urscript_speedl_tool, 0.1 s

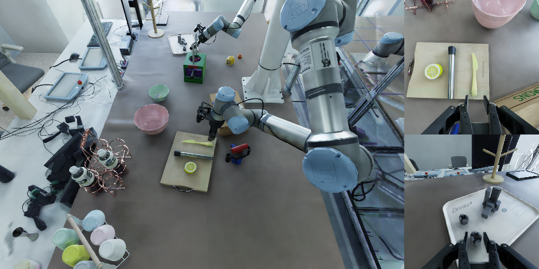R -78 975 1616, -68 71 19, 28 0 96, 41. L 52 893 640, -17 99 3, 16 0 99, 42. Camera 1000, 1 81 59, 100 -1 0

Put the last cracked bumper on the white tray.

speedl(in_tool([-0.002, -0.005, -0.002, 0.02, 0.01, 0.02]), a=5) # right
rq_move(132) # right
speedl(in_tool([0.001, 0.006, 0.050, 0.00, 0.00, 0.00]), a=5) # left
rq_move(132) # left
